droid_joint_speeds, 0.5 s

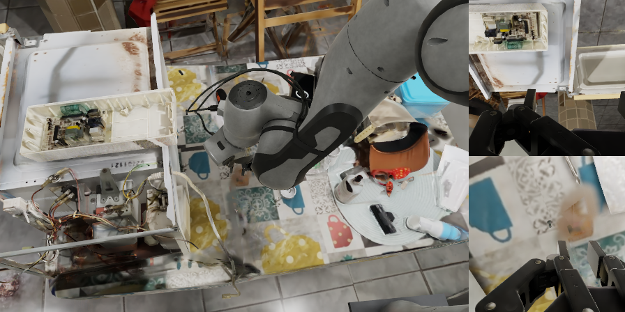R joints 8 46 19 -123 -50 162 -94, 435 -66 79, 2 0 -100, -30 -95 -1, 28. L joints 3 -62 8 -161 2 127 6, 352 402 582, 49 -2 -87, 0 100 -2, 89. Camera 65 10 904, 45 -8 -89, -9 -100 4

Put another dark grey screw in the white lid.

[0.04, 0.07, -0.02, 0.07, -0.02, 0.00, -0.02, 0.69, 0.00, 0.00, 0.00, 0.00, 0.00, 0.00, 0.00, 0.00]
